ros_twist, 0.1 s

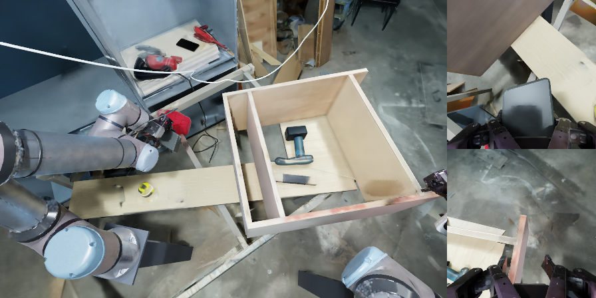R 294 -466 347, 19 -19 -96, -86 -50 -7, 64. L 440 384 195, 16 -23 -96, -90 36 -24, 71. Camera 74 18 966, 41 15 -90, 19 -98 -8

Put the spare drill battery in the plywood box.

right_twist: {linear: {x: 0.000, y: 0.000, z: 0.000}, angular: {x: 0.00, y: 0.00, z: 0.00}}
right_gripper: {position: 0.063}
left_twist: {linear: {x: -0.019, y: -0.187, z: 0.108}, angular: {x: -0.02, y: -0.09, z: -0.40}}
left_gripper: {position: 0.030}
